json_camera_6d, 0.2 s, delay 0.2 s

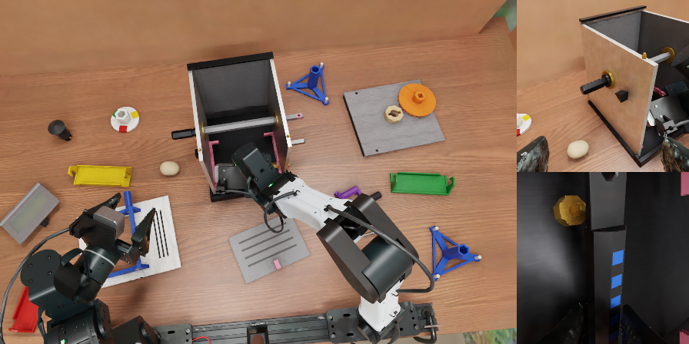R -24 -10 966, -25 -24 94, -2 -97 -25, 18. L -229 64 696, 37 -76 52, 92 38 -10, 69. Camera 947, -1 -34 -94
{"right": {"position": [-0.024, -0.010, 0.966], "rotation": [-0.969, 0.081, -0.235, -0.019, -0.967, -0.253], "gripper": 0.018}, "left": {"position": [-0.229, 0.064, 0.696], "rotation": [0.121, -0.521, -0.845, 0.919, 0.380, -0.103], "gripper": 0.069}}

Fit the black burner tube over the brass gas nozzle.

{"right": {"position": [-0.018, -0.005, 0.970], "rotation": [-0.969, 0.080, -0.232, -0.020, -0.968, -0.251], "gripper": 0.000}, "left": {"position": [-0.228, 0.064, 0.696], "rotation": [0.120, -0.521, -0.845, 0.919, 0.381, -0.104], "gripper": 0.070}}
